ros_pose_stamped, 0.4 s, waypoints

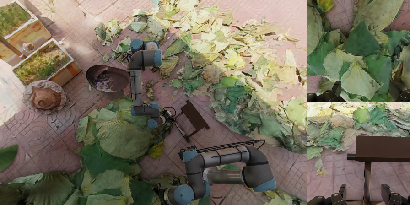R -26 151 218, -71 -10 -70, -15 99 2, 65. L 379 614 617, 47 2 -88, -2 100 1, 87. Camera 295 418 1712, -14 -29 -95, -90 44 0
right_pose: {position: {x: -0.0259, y: 0.1515, z: 0.2181}, orientation: {x: 0.073, y: -0.918, z: 0.021, w: 0.390}}
right_gripper: {position: 0.0646}
left_pose: {position: {x: 0.3786, y: 0.6140, z: 0.6174}, orientation: {x: -0.007, y: 0.970, z: 0.008, w: 0.242}}
left_gripper: {position: 0.0874}

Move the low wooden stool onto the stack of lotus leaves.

right_pose: {position: {x: -0.1455, y: 0.1581, z: 0.1083}, orientation: {x: 0.061, y: -0.918, z: 0.026, w: 0.392}}
right_gripper: {position: 0.0642}
